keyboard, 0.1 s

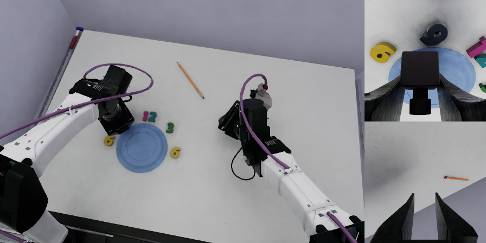R 145 705 277, -11 67 73, -86 -43 27, 31. L -195 719 261, -13 97 21, 83 -1 56, 38. Camera 779, 0 93 36, 100 0 0

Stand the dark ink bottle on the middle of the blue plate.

R> a5 f4 w13 i1 q3 l2 x1 L> d8 s7 k3 l2 x38
